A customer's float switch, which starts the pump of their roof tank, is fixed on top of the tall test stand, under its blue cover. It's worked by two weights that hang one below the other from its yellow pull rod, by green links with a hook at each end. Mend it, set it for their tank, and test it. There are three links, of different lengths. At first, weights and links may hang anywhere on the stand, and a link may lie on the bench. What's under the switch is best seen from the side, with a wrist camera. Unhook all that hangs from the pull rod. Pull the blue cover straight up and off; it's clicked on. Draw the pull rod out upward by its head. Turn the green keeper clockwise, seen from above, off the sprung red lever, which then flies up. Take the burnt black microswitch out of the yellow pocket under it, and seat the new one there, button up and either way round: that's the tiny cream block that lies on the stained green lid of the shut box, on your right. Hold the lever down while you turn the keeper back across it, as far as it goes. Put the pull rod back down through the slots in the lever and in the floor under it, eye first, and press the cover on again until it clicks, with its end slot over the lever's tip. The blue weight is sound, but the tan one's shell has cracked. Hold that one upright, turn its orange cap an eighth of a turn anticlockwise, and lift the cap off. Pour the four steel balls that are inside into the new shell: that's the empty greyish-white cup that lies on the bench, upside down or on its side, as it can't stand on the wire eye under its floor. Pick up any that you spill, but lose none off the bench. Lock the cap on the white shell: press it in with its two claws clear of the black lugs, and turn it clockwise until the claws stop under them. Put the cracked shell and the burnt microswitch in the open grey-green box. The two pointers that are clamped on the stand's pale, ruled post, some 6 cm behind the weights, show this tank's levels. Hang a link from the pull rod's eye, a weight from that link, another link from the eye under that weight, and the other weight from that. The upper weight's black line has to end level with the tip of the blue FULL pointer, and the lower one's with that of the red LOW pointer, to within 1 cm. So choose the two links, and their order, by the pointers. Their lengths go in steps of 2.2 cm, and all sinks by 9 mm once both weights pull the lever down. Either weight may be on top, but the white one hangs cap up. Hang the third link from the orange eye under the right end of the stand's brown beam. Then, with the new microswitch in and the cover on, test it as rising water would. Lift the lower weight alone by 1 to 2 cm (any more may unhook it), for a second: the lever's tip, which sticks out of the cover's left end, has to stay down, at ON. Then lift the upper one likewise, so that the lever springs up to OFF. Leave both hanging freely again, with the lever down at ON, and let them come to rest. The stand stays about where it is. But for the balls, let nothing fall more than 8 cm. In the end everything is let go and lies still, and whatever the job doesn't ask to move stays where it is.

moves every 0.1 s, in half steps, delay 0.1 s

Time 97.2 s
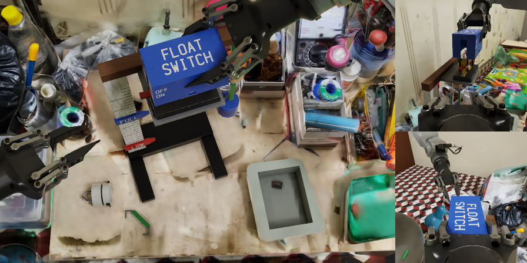C569 R488665337417549473468498595061e604634285 L457682319574533559563499422030e350624209

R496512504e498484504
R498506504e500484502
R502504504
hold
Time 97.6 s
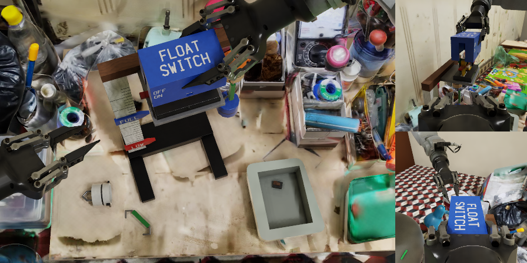C569 R488667337417548473468499595061e603633285 L457682319574533559563499422030e350624209

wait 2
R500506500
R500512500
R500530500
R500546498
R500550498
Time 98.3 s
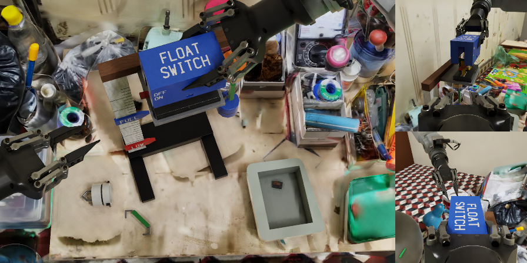C569 R488672337417549473468498595061e603634285 L457682319574533559563499422030e350624209

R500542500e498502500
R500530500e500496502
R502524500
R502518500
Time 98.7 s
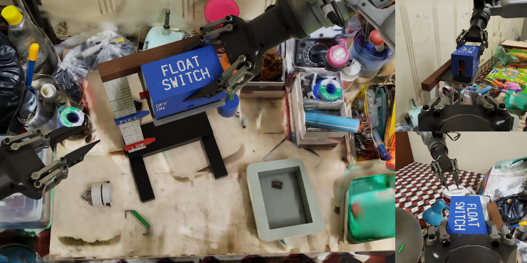C569 R488678337417549473468499595061e603636285 L457682319574533559563499422030e350624209

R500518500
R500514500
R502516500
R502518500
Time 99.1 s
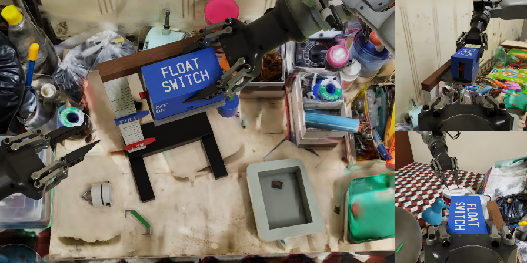C569 R488680337417548473468498595061e603636285 L457682319574533559563499422030e350624209

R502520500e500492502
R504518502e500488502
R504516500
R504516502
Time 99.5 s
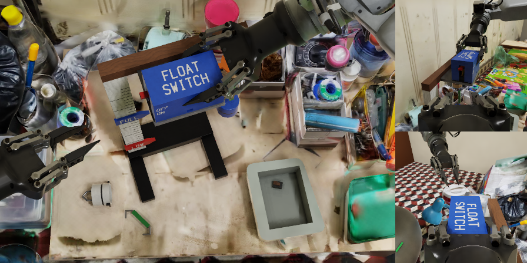C569 R488682337417548472467498595061e603635285 L457682319574533559563499422030e350624209

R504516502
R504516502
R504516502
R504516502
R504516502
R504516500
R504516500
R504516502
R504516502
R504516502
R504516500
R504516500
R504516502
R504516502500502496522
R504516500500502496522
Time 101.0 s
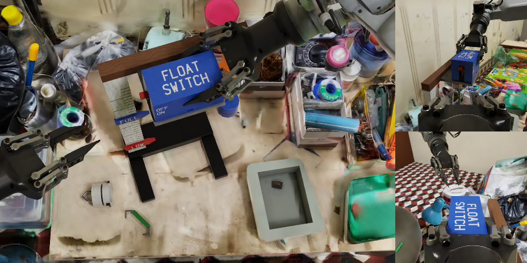C569 R488682337417548473468498595063e603635286 L457682319574533559563499422030e350624209

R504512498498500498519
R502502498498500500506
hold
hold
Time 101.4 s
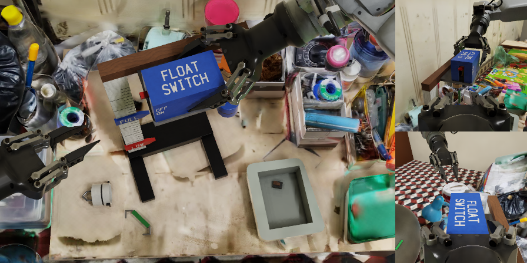C569 R488684337417549473468499595082e603635285 L457682319574533559563499422030e350624209

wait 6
R524486509 L496526492504486500500
R549470516 L491554484506474498500
R543472522 L499548474500484496500
R537476522 L499548476502482496500
R539476516 L493558480506472496500
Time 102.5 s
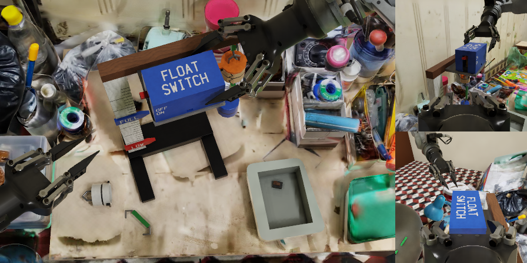C569 R496680339418549472467500595082e605633284 L454690318562528573576503434030e350624211

R535476520502504500500 L499556472500478496500
R531498517502510500500 L497552476502478496500
R533516514502516502500 L493560478506472496500
R530518507502514502500e525494471 L497558476502480496500
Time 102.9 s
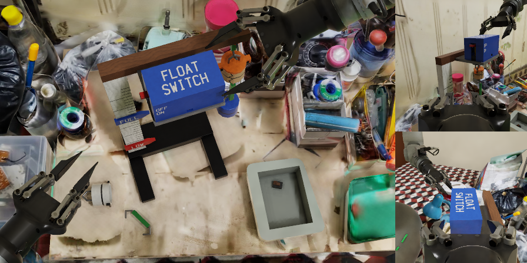C569 R503680343416549478474499597082e608633280 L453702314547523585587503451030e350631219

R536530506500518500489e532496463 L495554480502480496500
R542546510500524500489 L489556481504474496500
R544550506500524500492 L495558478502478496500
R540554506500524500491 L493558480504476498500e527590523
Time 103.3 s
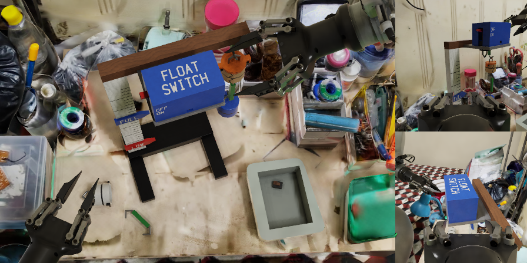C569 R510688345413548491489499599072e614634272 L451712310534519592594501466030e353646229

R536556510500526502492 L489562479506472498500e535604514
R532554507498524502495 L491556482504476496500
R524554509500524500492 L491556484504476496500
R515560515502528500493 L489558483506472498500
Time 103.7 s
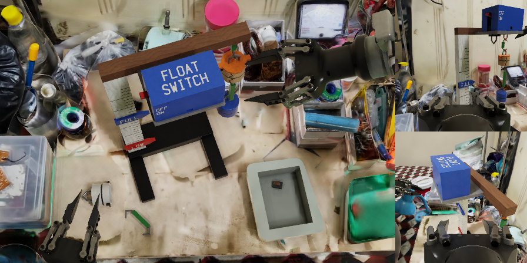C569 R516699349413548508508498600063e619637264 L449723306515514598599500485030e360664232

R514558509500524502495e513524471 L493554484504476498500e542584462
R506558508498522502492e507528476 L494528492502488498500e518544449
R501556520502526502493 L492508500
R497554516502524502495 L498498504
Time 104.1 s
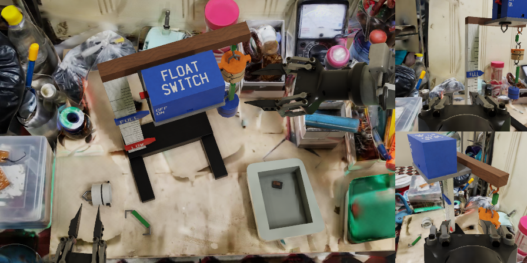C569 R517711351415547523525498597055e621641260 L448730304505513599600498495030e365675228

R495558514500522502492
R495564518500526500493 Le498502464
R491562512498524500495 Le498504456
R490560510498522502492 L494498500
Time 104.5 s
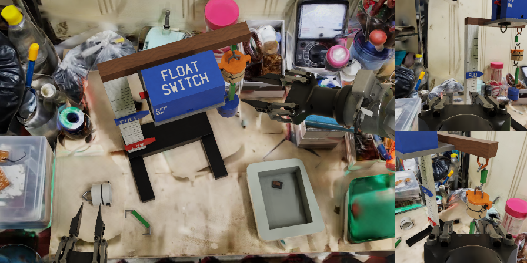C569 R518725356422547541545498589046e620646259 L449730304505513599600498495030e365676224

R491564518500524502493e488546499 L496496502
R489564512500522502495e486548499
R487548521502520502495 Le499502472
R485536525502516502500 Le500502466
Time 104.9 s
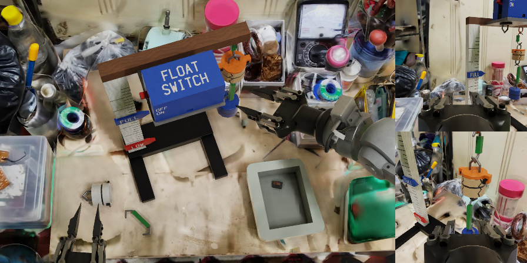C569 R517738360430547554560498580038e618653259 L448730304506512599600499495030e365676221

R483534519500512502500
R487520513500506502500 L500496504
R485512513
R485508517 Le501502478
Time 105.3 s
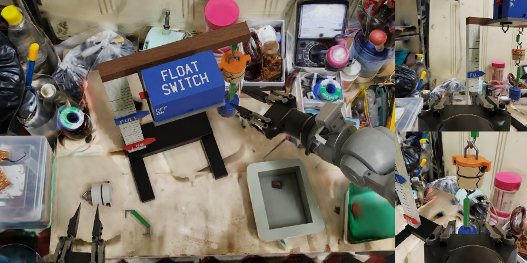C569 R515743362432546557564499577036e615658261 L448730304505513599600499495030e365676217

R483508515 Le501502474
R485506513
R489504512
R489504512
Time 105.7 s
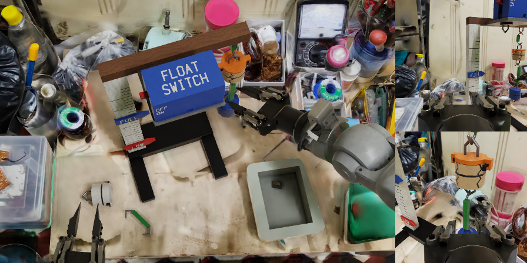C569 R512745364432546557564499577036e613659263 L448730304505513599600499495030e366677215

R491504512
R492504510e492514502 Le501502480
R492502510502502500500e492514500 Le501502478
R492500510
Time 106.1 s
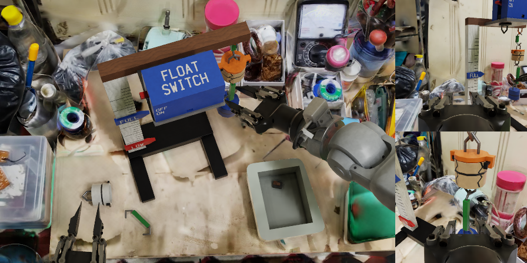C569 R511746365433546558565499576036e612661264 L448730304505512599600499495030e366677213

R494496506
R500496504
R500496504
R500496504
R500496504
R500496504
R500496504
hold
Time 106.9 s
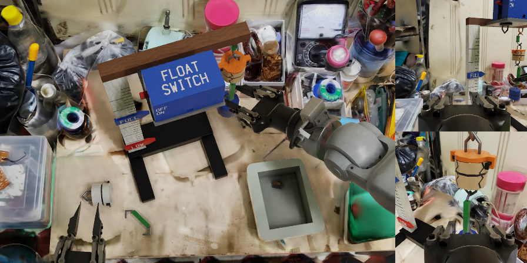C569 R510746366433546558565499576036e611662265 L448730304505512599600499495030e366677212

hold
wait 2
R498500500500500500465
R498500500500500500465
R500500500500500500477
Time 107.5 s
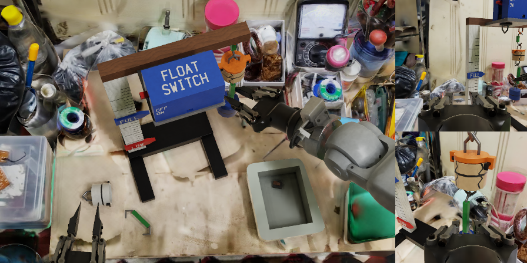C569 R510746366433546558565498576018e611662265 L448730304505512599600499495030e366677212

R500500500500500500490
R500500500500500500490
R500500500500500500490
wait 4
R500496500
R500492500498500502490
R498490506510500504490
R497488516524500507490
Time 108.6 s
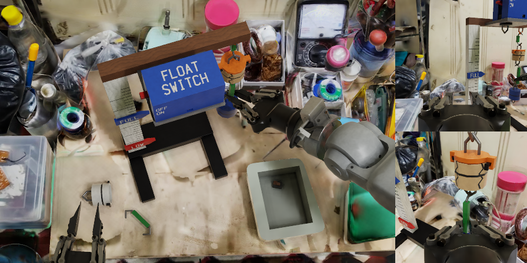C569 R509744367432543559565497576012e611663264 L448730304505512599600499495030e366677212

R497498514528500509490
R495500512528500509490
R495502512526502509490
R495500514526502509490
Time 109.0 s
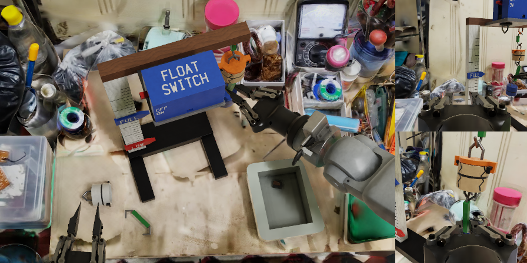C569 R509743369430525566565486574011e608669264 L448730304505512599600499495030e366677212

R495498516526500509490
R497496518528500509490e466552492
R502496506516502505490e483538481
R506494494
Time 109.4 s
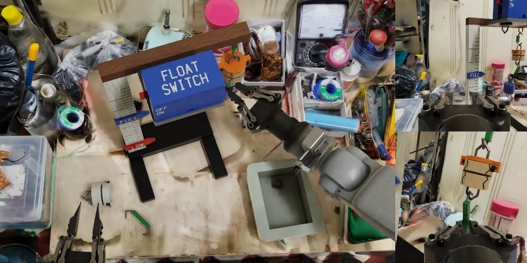C569 R508744370428510569566477572011e604675263 L448730304505512599600499495030e366677212

R509486488
R509494480
R498496466
R486490455e516506465
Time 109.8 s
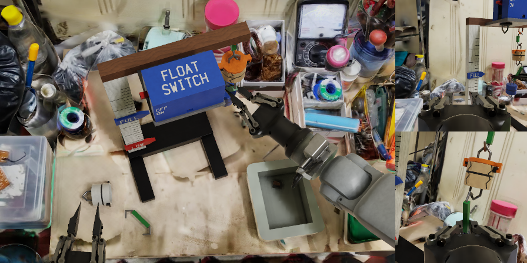C569 R509742367429510570567477571011e606676259 L448730304505512599600499495030e366677212

R470474451e518504463
R464452460
R452432460
R444432447
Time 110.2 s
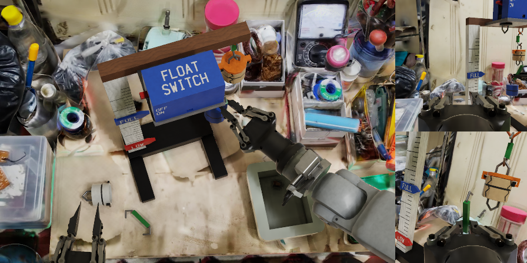C569 R502736358429510570567477571011e609675254 L448730304505512599600499495030e366677212

R441430441
R439430441
R441432441e511498478
R441432439500496502490e507504478
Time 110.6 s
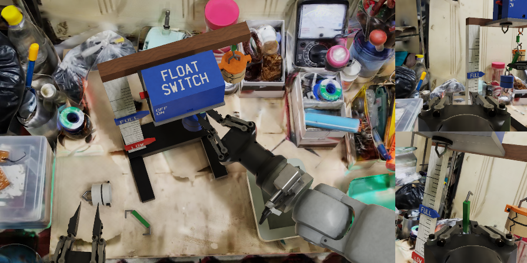C569 R490724346429511570566477571011e612673251 L448730304505512599600499495030e366677212

R442428445
R442424447
R464454464
R485480485
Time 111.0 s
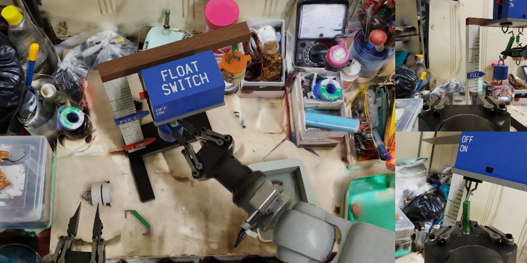C569 R480711337428510569566477572011e613673249 L448730304505512599600499495030e366677212

hold
hold
hold
hold
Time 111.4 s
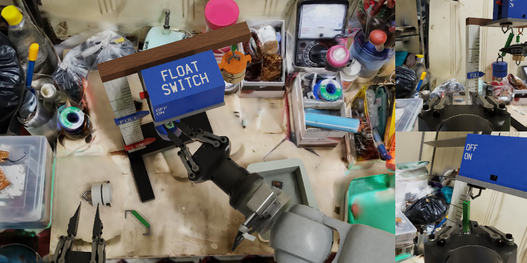C569 R480711337428510569566477572011e613673249 L448730304505512599600499495030e366677212

hold
hold
hold
hold
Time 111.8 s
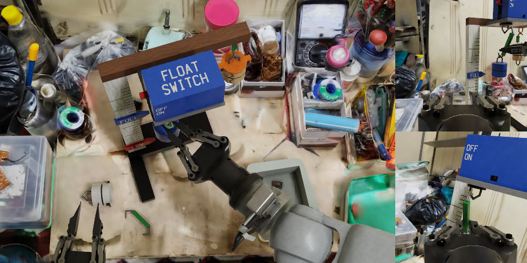C569 R480711337428510569566477572011e612674249 L448730304505512599600499495030e366677212

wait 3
R500498502
R500498504502504502490
R495498514
R491500520
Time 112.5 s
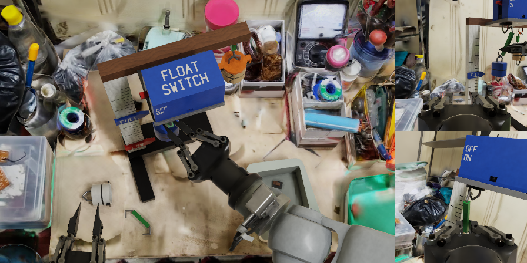C569 R480711338429509570567477571011e612674249 L448730304505512599600499495030e366677212

R495502524
R497500524
R500502510488500495490
R504502498476500491490
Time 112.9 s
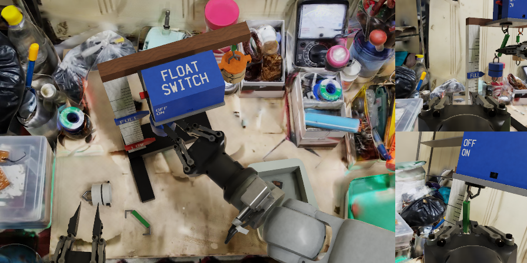C569 R479713341430513570567480571011e611675251 L448730304505512599600499495030e366677212

R504494490474500491490
R506494490474500491490
R504492490476498493490
R504492490476498493490e506492498
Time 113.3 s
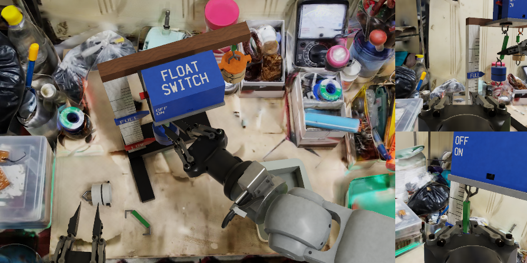C569 R479714338431530566566489574011e612672252 L448730304505512599600499495030e366677212

R504492496486500495490e502500496
R504490498488500495490
R506500494480500493490
R502492498486500495490
